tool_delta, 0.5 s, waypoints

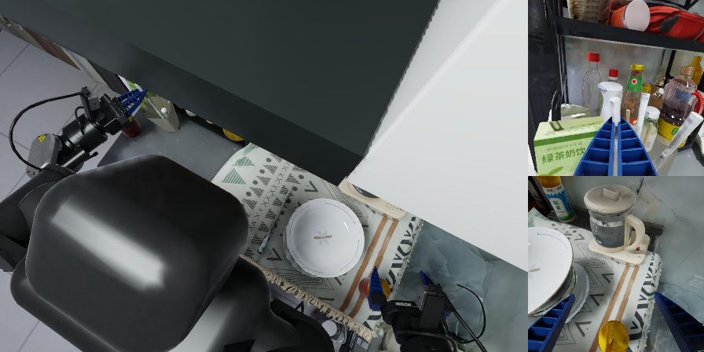R 311 761 -5, 7 60 80, 100 1 -9, 102. L -342 775 485, 76 -3 65, 65 -13 -75, 3. Camera 963, 0 96 30, 100 0 0

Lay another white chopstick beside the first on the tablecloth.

L691555491499509512497
